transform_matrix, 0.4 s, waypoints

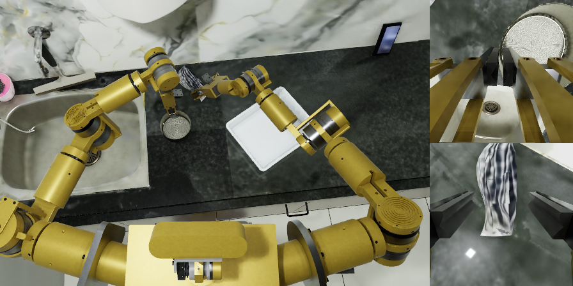R 639 33 36, 44 38 -81, 64 -77 -1, 71. L 484 134 122, -1 0 -100, -95 -30 1, 5. Camera -34 -29 1328, 31 0 -95, -1 -100 -1
right matrix: 0.624 0.643 0.444 0.639 0.517 -0.766 0.381 0.033 0.585 -0.008 -0.811 0.036; gripper: 0.071
left matrix: 0.301 -0.954 -0.013 0.484 -0.954 -0.301 0.002 0.134 -0.006 0.011 -1.000 0.122; gripper: 0.005

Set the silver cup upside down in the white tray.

right matrix: 0.627 0.641 0.443 0.636 0.517 -0.767 0.379 0.030 0.583 -0.008 -0.812 0.042; gripper: 0.072
left matrix: 0.300 -0.954 -0.013 0.484 -0.954 -0.300 0.002 0.134 -0.006 0.011 -1.000 0.122; gripper: 0.000
